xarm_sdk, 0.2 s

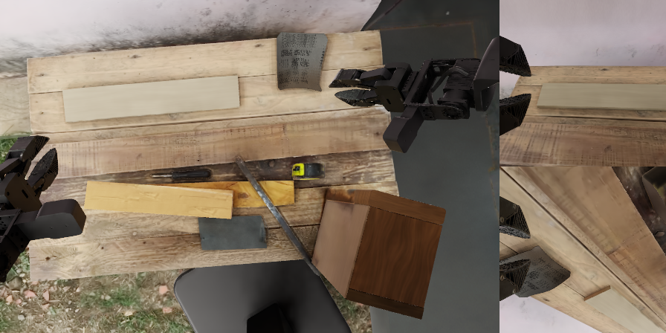R 408 -489 60, 51 41 -75, 70 30 64, 28. L 562 75 176, 64 -29 -72, -65 29 -70, 24. Camera 305 -210 758, 7 -4 -100, -50 -87 0
right.set_servo_cartesian([407.8, -489.0, 59.5, 139.6, -7.8, 119.9])
right.set_gripper_position(253)
left.set_servo_cartesian([562.1, 74.7, 175.6, -135.7, -0.2, -114.2])
left.set_gripper_position(212)

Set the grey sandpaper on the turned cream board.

right.set_servo_cartesian([407.9, -489.0, 59.7, 139.6, -7.8, 119.9])
right.set_gripper_position(248)
left.set_servo_cartesian([564.9, 89.9, 187.2, -135.4, -0.1, -114.0])
left.set_gripper_position(213)
